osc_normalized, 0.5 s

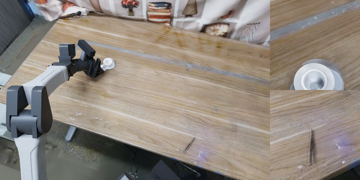R 227 -101 62, 77 -43 -48, -48 -88 2, 41. L 603 322 12, 72 -46 -52, -53 -85 2, 52. Camera 147 -4 733, 47 14 -87, 29 -96 0

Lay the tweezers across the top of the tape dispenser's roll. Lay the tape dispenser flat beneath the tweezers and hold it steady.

[0.000, 0.000, 0.000, 0.000, 0.000, 0.000, -0.12, -0.206, 0.127, 0.054, -0.007, 0.014, 0.010, -0.39]
